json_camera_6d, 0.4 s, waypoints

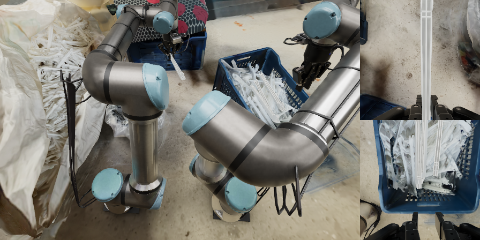R 452 -123 726, 8 70 71, 94 -28 17, 30. L -46 -338 1048, 0 53 85, -93 32 -20, 16. Camera 953, 0 -52 -85
{"right": {"position": [0.452, -0.123, 0.726], "rotation": [-0.318, -0.658, 0.683, 0.944, -0.283, 0.168], "gripper": 0.030}, "left": {"position": [-0.046, -0.338, 1.048], "rotation": [0.374, 0.788, -0.488, -0.927, 0.316, -0.201], "gripper": 0.016}}

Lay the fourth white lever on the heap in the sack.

{"right": {"position": [0.452, -0.123, 0.726], "rotation": [-0.318, -0.658, 0.683, 0.944, -0.282, 0.168], "gripper": 0.030}, "left": {"position": [-0.120, -0.391, 0.981], "rotation": [0.374, 0.791, -0.484, -0.927, 0.317, -0.198], "gripper": 0.000}}
